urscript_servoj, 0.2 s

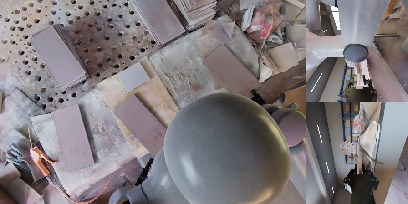R joints -67 8 20 -84 103 18 69, 84 -408 55, 100 -8 1, 1 0 -100, 21. L joints 55 50 24 -94 93 -5 65, 55 141 58, 51 -86 0, 0 0 -100, 35. Camera 134 84 1100, 13 -8 -99, -50 -87 0
servoj([-1.1730, 0.1321, 0.3541, -1.4748, 1.7900, 0.3130, 1.2034]) # right
rq_move(176) # right
servoj([0.9595, 0.8703, 0.4117, -1.6333, 1.6318, -0.0811, 1.1396]) # left
rq_move(127) # left

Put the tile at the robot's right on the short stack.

servoj([-1.1779, 0.1319, 0.3548, -1.4811, 1.7918, 0.3123, 1.1926]) # right
rq_move(255) # right
rq_move(130) # left
